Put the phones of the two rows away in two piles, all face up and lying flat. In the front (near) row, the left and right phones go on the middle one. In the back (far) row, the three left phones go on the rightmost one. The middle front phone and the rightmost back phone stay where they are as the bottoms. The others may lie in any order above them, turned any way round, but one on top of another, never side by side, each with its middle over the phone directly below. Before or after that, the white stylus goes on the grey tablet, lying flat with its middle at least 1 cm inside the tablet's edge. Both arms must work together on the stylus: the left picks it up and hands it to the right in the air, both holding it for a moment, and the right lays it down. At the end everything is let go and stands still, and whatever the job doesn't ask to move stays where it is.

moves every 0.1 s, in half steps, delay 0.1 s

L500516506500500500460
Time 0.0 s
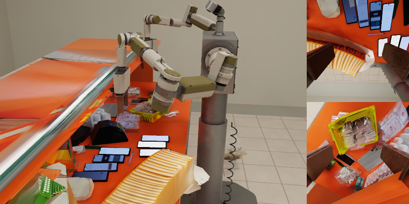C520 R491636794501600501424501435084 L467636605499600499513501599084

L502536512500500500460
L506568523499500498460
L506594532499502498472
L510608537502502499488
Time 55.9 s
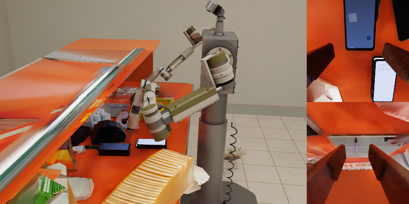C520 R461703818434575508488500401040 L468697654475597501504500600085

L512488498
L502496499
hold
hold
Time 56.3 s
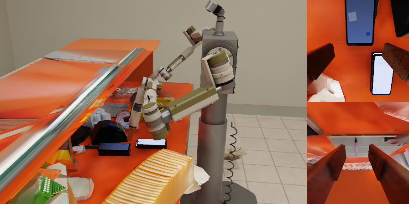C520 R461703818434575508488500401040 L470695654476597501504500600085

hold
hold
hold
hold
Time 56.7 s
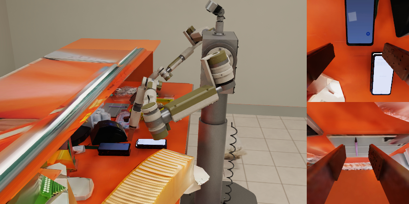C520 R461703818434575508488500401040 L470695654476597501504500600085

hold
hold
hold
hold
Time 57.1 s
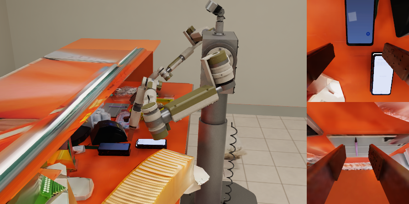C520 R461703818434575508488500401040 L470695654476597501504500600085

hold
hold
hold
hold
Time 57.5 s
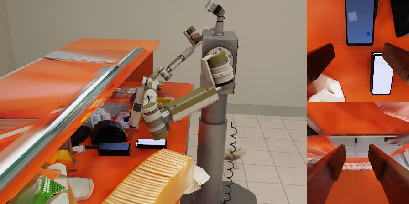C520 R461703818434575508488500401040 L470695654476597501504500600085

done
